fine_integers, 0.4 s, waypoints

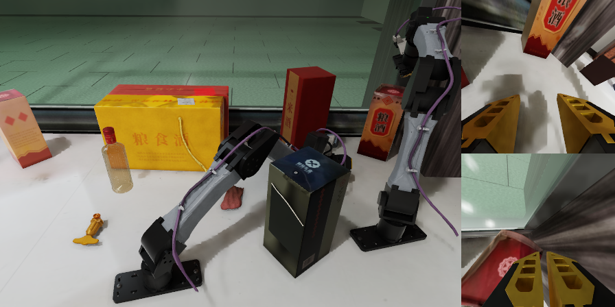R 402 -599 321, 49 -52 -70, -34 -86 39, 6. L 279 -321 56, 28 -90 -32, -78 -41 47, 51. Camera -433 238 619, 82 -19 -54, -22 -97 0
40202,-59854,32082,24984,-2918,8103,586,27909,-32081,5634,18694,-7309,8993,5062

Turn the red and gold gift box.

36930,-56947,31257,25805,5152,5248,456,27910,-32083,5652,18711,-7312,8992,5011
